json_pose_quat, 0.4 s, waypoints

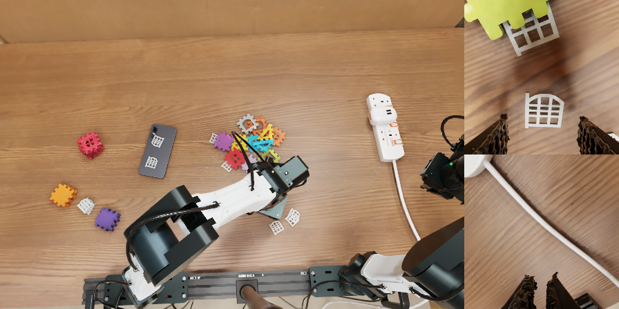R 202 -427 144, -1 1 -100, -67 -75 0, 6. L 194 -45 27, 1 -4 -100, -40 -92 3, 46. Camera 33 32 908, 33 0 -94, -4 -100 -1
{"right": {"position": [0.202, -0.427, 0.144], "rotation": [0.001, -0.934, 0.356, 0.008], "gripper": 0.006}, "left": {"position": [0.194, -0.045, 0.027], "rotation": [0.017, 0.979, -0.202, 0.008], "gripper": 0.046}}

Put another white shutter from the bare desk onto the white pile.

{"right": {"rotation": [0.001, -0.934, 0.357, 0.007], "gripper": 0.005}, "left": {"position": [0.197, -0.053, 0.030], "rotation": [0.017, 0.978, -0.207, 0.021]}}
